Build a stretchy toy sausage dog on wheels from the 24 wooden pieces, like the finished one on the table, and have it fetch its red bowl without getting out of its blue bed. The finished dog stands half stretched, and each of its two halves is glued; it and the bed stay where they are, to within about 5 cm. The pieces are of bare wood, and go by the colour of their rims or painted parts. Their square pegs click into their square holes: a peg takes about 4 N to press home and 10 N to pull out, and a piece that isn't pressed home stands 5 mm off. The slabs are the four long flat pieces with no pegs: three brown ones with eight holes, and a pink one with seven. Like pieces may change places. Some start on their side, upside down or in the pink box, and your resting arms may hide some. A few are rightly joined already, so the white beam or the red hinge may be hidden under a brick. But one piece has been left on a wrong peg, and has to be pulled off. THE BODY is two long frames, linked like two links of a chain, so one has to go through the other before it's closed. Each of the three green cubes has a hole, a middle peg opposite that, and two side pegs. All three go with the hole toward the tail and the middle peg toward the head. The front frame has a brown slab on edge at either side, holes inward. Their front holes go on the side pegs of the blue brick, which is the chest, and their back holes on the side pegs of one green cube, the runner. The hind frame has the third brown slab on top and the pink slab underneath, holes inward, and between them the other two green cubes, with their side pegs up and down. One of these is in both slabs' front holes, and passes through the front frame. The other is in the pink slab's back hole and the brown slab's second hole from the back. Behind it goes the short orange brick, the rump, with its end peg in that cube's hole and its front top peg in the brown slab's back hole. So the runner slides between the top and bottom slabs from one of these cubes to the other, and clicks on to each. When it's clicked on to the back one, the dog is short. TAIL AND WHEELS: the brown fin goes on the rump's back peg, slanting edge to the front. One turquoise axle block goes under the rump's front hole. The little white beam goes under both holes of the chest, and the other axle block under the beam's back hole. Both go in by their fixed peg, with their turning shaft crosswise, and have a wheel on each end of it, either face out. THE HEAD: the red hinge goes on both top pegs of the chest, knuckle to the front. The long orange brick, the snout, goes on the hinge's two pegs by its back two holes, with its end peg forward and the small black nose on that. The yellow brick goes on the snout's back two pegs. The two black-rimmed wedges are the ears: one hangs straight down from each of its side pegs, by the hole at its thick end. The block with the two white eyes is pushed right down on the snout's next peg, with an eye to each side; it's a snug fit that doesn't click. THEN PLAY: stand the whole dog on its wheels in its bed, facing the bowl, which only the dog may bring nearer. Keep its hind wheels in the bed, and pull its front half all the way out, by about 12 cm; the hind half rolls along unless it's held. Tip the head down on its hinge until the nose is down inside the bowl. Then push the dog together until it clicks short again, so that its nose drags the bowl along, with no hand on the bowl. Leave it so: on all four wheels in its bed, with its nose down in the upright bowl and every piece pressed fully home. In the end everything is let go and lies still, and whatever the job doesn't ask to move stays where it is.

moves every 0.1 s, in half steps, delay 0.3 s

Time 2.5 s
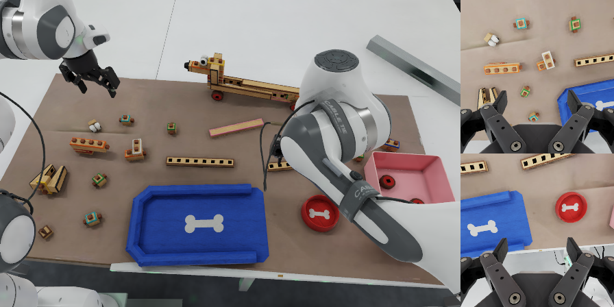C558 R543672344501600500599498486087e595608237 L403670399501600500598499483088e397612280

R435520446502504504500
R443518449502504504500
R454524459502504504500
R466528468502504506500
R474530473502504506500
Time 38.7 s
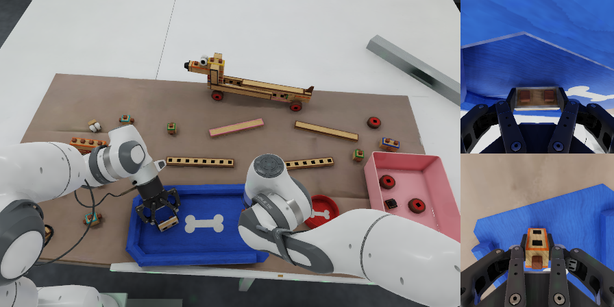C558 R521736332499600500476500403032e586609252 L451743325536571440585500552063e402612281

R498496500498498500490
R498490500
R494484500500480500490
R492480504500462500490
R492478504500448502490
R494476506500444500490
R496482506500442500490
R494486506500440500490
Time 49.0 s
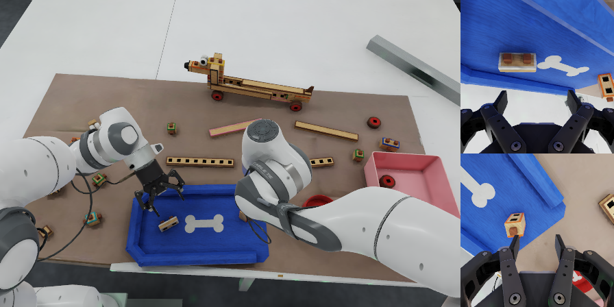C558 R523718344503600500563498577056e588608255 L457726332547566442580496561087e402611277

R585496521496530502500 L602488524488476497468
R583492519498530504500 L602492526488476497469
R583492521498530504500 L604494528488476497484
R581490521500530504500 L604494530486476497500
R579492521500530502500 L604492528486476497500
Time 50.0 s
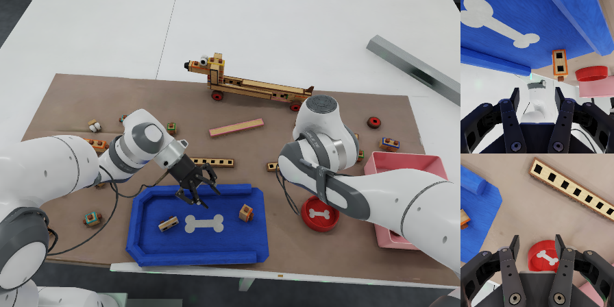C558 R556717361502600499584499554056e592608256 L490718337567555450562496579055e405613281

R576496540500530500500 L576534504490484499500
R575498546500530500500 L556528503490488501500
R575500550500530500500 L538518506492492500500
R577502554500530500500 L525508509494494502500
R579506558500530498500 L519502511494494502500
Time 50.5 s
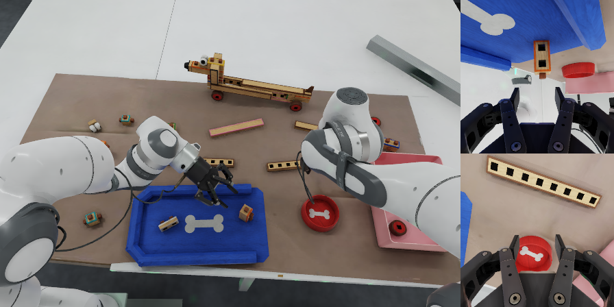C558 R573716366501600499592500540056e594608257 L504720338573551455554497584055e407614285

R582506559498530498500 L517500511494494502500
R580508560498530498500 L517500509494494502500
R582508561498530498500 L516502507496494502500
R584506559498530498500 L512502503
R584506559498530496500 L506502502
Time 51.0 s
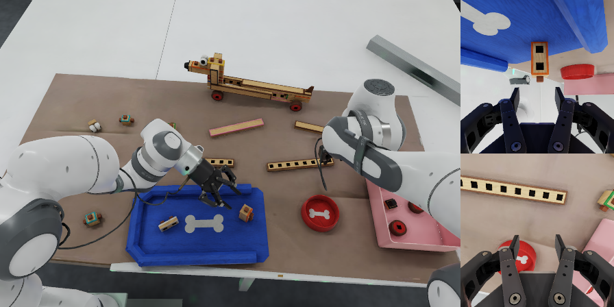C558 R589715374499600500597501524056e597609262 L506722338574550455553499585055e408615287

R583506557496530496500
R583506557496530496500
R581506555496530498500
R583514555496530498500
R579520552494530498500
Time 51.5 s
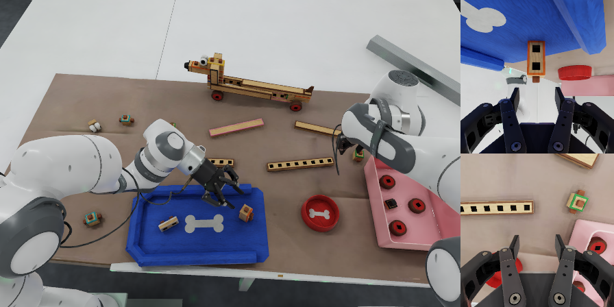C558 R605716383499600502600501508056e600610269 L508722339574550456551500586055e408616288

R571524548494528498500
R554522541494524496500
R534530530494518496500
R519534521494514496500
R509536514496512496500
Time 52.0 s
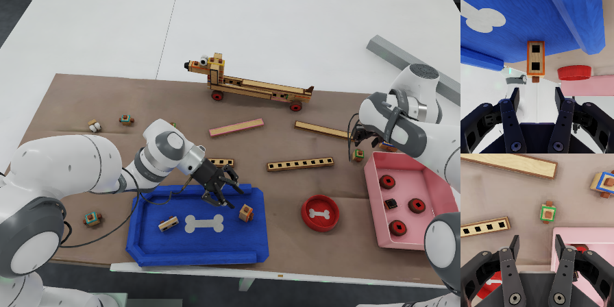C558 R620718391499600502600502492056e604613277 L508722339574550456551500586055e408616288

R507534512496510496500
R509530514498508496500
R509526512498508496500
R509526512498508496500
R509526510498508496500
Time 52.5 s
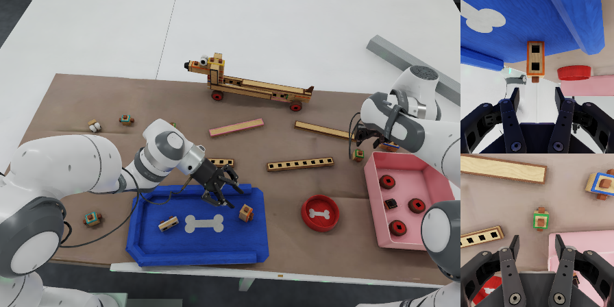C558 R623723393498600501599502487056e606615282 L508722339574550456551500586055e408616288

R509526510498508496500
R507520510498508496500
R504516508500506496500
R504510508500506496500
R504508508500506496500
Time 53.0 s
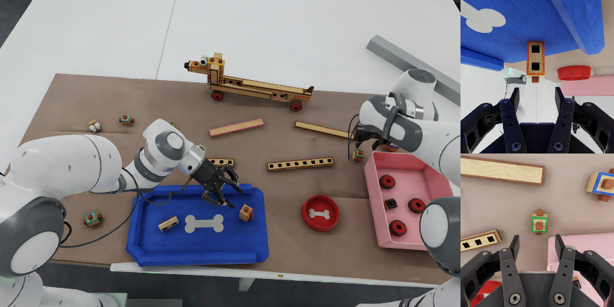C558 R624726394498600500599502485056e607616284 L508722339574550456551500586055e408616288

R502508506498506496500
R502508504498506496500
R502508504
R500506506
R498502506
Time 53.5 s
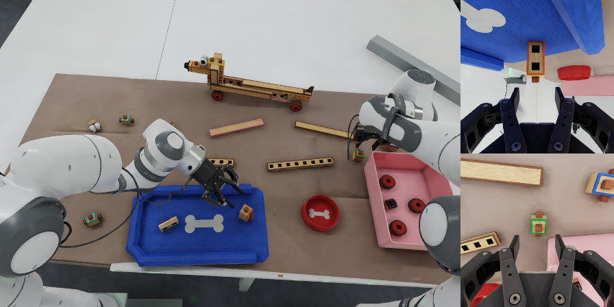C558 R625727394499600501599501484056e607617285 L508722339574550456551500586055e408616288

R496500506
R496498504
hold
hold
hold
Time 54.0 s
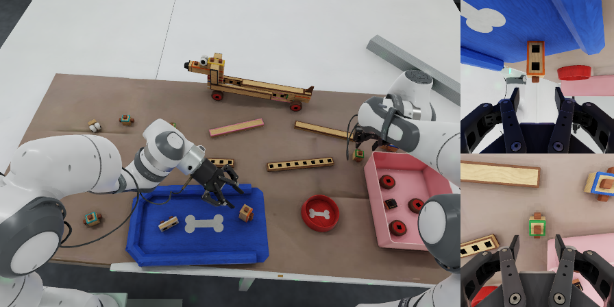C558 R625728395500600500598500482056e607617285 L508722339574550456551500586055e408616288

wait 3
R502526498 L511524489
R504546498500498500500 L523542483
R504562498 L531554480
R502554498 L531550488
R500548498500496500500 L534552494
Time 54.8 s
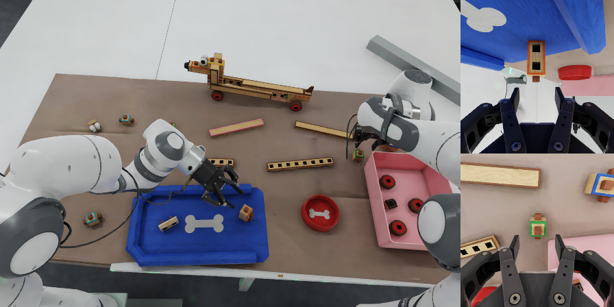C558 R625729395500600500598500482056e607618286 L508722338574550455551501586055e408616288

R500538496 L532548498
R500532496 L532546500
R500528496 L530544500
R500524496 L528538502
R500522494 L526534504
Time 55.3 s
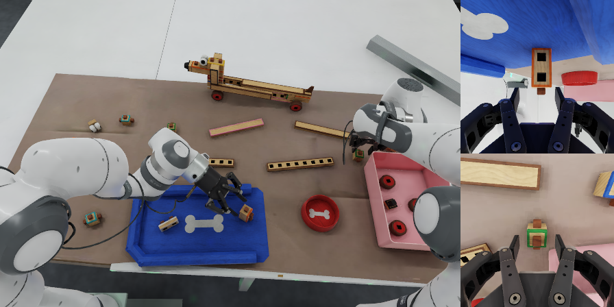C558 R625738395500600498598500482056e608620290 L511728334574551455551501586055e410617290

R500522494 L526532504
R500522494 L528532504
R500524494 L530532504
R500518494 L526528506
R500512494 L525524509
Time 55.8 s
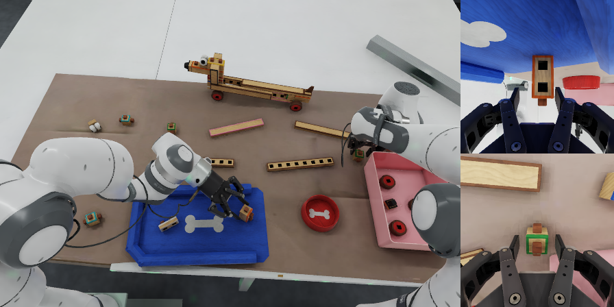C558 R625741396500600498598500483056e608621292 L513732333574550455551501586055e411618292

R500506494 L521520511
R500504494 L521518513
R500502494 L521518513
R500500494502498500490 L521518513500498498492
R500496494502498500490 L519516511500498498492
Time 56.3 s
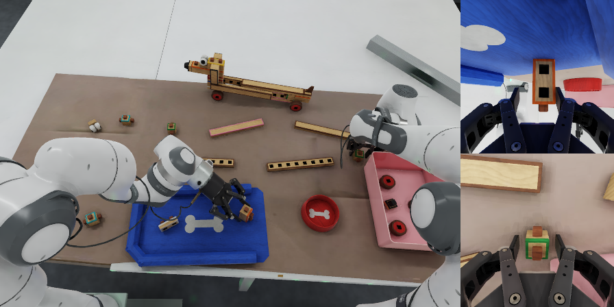C558 R625744396500600499598500483056e609622293 L514734332574551455551501586055e411619294

R500494494502498502491 L515512509500500498492
R500492494 L508506508
R500492494 L502500504
R498492496 L498498502
R498494496 L494496500
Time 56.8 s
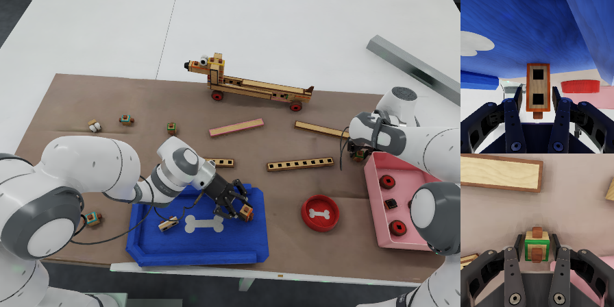C558 R625745395500600500599500484047e608622293 L517736333574550456551500586047e412620296

R498496498 L494496498
L494496498
L494496496
L496496496
R498502502498500502460 L496496496500500500460
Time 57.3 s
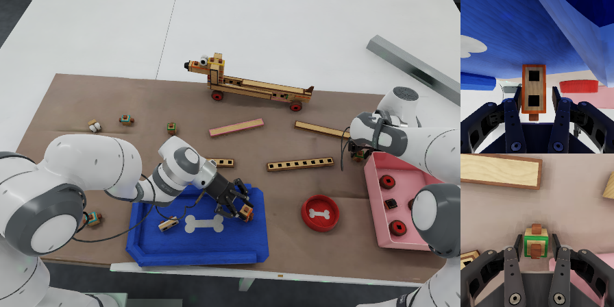C558 R626744395500600500599500484047e608621292 L517736334575549456551500586047e412621298

R498502502498500502460 L496496496500500500460
R496502502498500502460 L496496496500500500460
R496502502498502502468 L496496496500500500468
R496502502498500502468 L496498494500500500468
R496502502498500500468 L496498494500500500468
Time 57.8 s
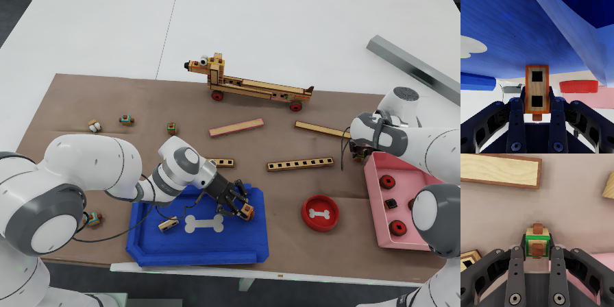C558 R626744395500600500599500484032e608621292 L517736334575550456551500586032e412621298

R496502502 L496500494
R498502502 L496500494
R498502502 L498498496
R498502504
R498502506
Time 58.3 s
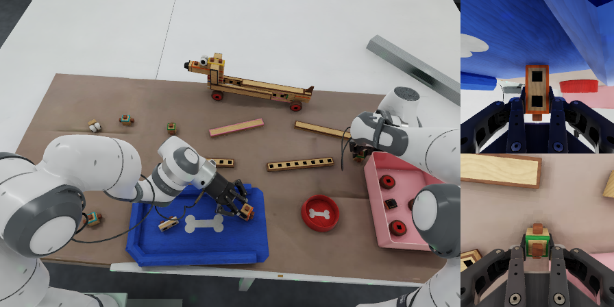C558 R626744394500600500599500484032e608621292 L517736334575550456551500586032e412621297

R500502506
R500502506
R502502506
R502504506
R502504504
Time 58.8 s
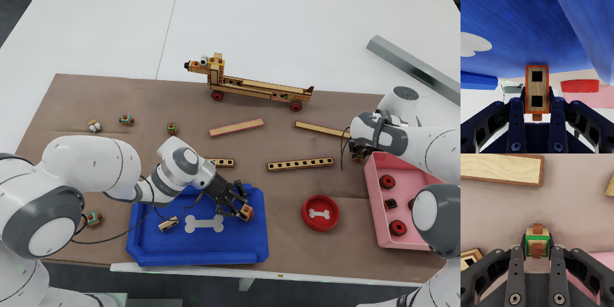C558 R625744394499600499599500484032e608621292 L517736333575550456551500586032e412620296

R502502502
hold
hold
hold
hold
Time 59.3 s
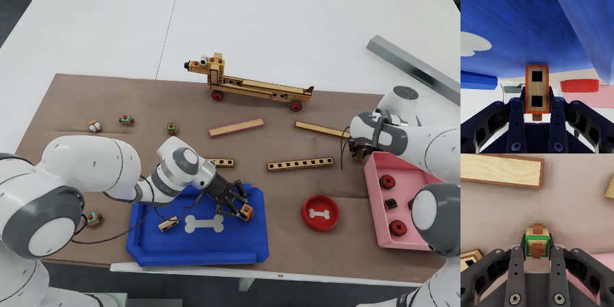C558 R625744395499600499599500484032e608621292 L517736334575550456551500586032e412620296

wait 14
R503476512 L500502500
R501450524
R496422526502496500490 L500504500
R489400523502490500490 L500504500
R483392515504488500490 L500504502
R463396488506478498490 L500504502
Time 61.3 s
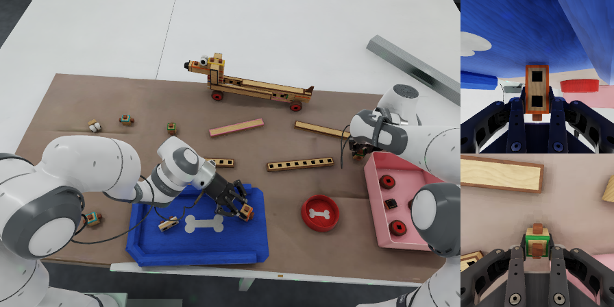C558 R625742397500600500599500484032e608621292 L517736333575550456551500586032e412620296

R446402463506472498490 L500504502
R431412444506468498490 L500504502
R420430425506468498490 L502506500
R417446413506468498490 L502506500
R417460409508468498490 L502506500
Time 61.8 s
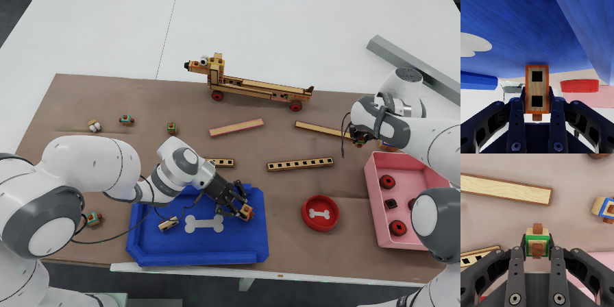C558 R621729402501600504600499492032e606619289 L516736334575550456551500586032e412620296

R417468409510468495490 L502506502
R419470409510468495490 L502504502
R421472408510468495490 L502504502
R421470408510470495490 L502504502
R423470410510470495490 L502504502
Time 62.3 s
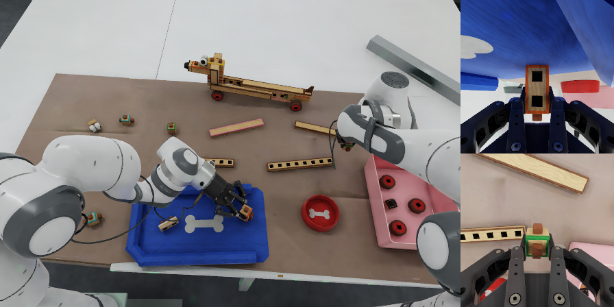C558 R605723393501600508600498508032e601613277 L516736333575550456551500586032e412621297

R425470412512470495490 L502506502
R425472412512470495490 L502506502
R427472412512470495490 L502506502
R427474412510470495490 L502506502
R427474412510470495490 L502506502
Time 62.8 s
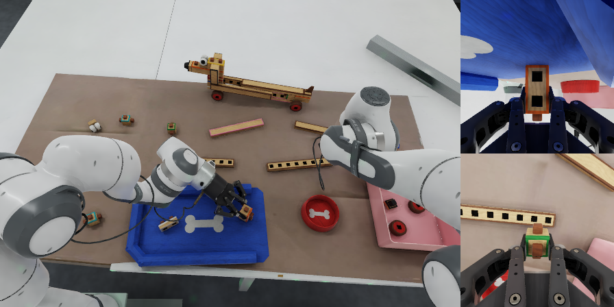C558 R590722384502599513597495522032e597610267 L516736333575550456551500586032e412621297

R427474414510472497490 L502506502
R429474414512472497490 L502506502
R429476416512472497490 L502506502
R429476414512472497490 L502506502
R429476416510472497490 L502506502
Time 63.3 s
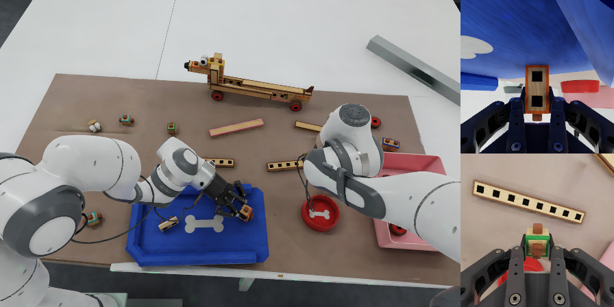C558 R573720373502598519592491539032e594608255 L516736333575549456551500586032e412621297

R431476416510472497490 L502506502
R431476418510472499490 L502506502
R433478418510474499490 L502506502
R433478418510474499490 L502506502
R433480418510474499490 L502506502
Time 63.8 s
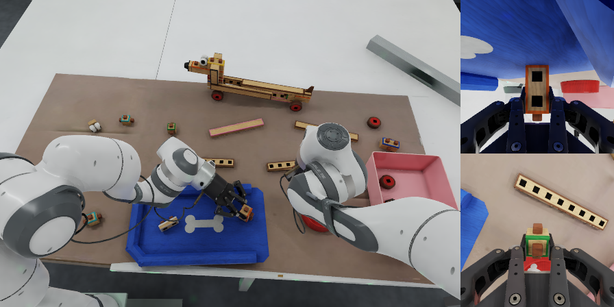C558 R557719362500597524584486553032e593608245 L516736333575549456551500586032e412621297

R433480420510474499490 L502506502
R433480422510474499490 L502506502
R435480422510476499490 L502506502
R437480423510476499490 L502506502
R437482423510478499490 L502506502
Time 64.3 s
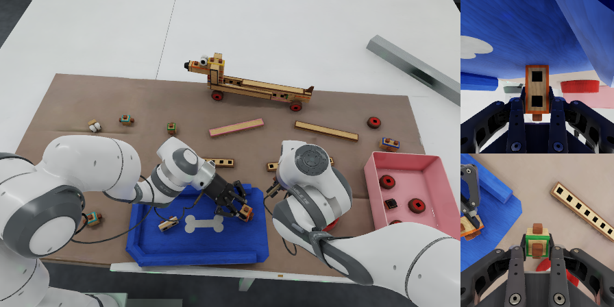C558 R540717352498596529573482566032e593608238 L516736333575549456551500586032e412621297

R440484425510478499490 L502504502
R446484431510480499490 L502504502
R467486444508486500490 L502504502
R479498453508490500490 L502504502
R490506463508492500490 L502504502
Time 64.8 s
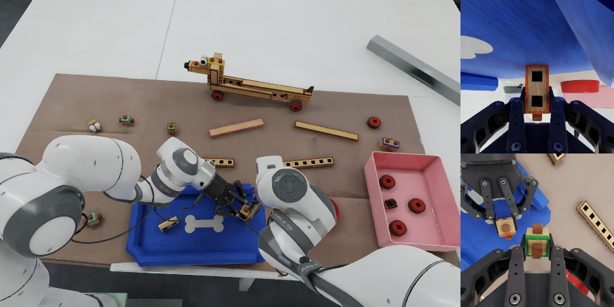C558 R526716342494594533562478575032e593609233 L516736333575549456551500586032e412621297

R494514466506492500490 L502504502
R496514468506494500490 L502504502
R503510476504496498490 L502504502
R509512483 L502504502
R513514489 L502504502
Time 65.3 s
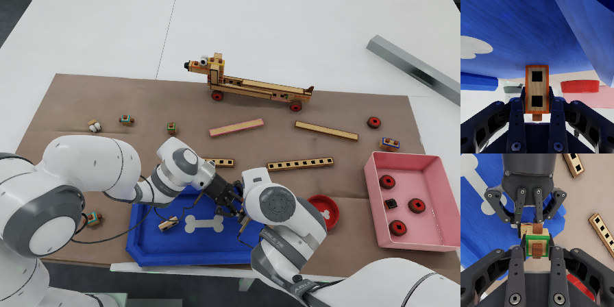C558 R516717335490593535553475581032e593609232 L516736333575549456551500586032e412621297

R516518493 L502504502
R516522495 L502504502
R516524495 L502504502
R516522499 L502504502
R516516501 L502504502
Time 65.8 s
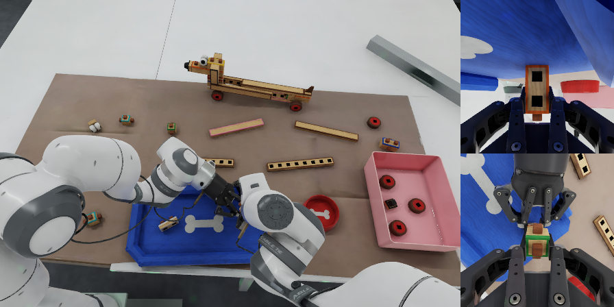C558 R515719332490593536552474582032e593609231 L516736333575549456551500586032e412621297

R518510503 L502504502
R518506503 L502504502
R518504503 L502504502
R518504503 L502504502
R516502503 L502504502
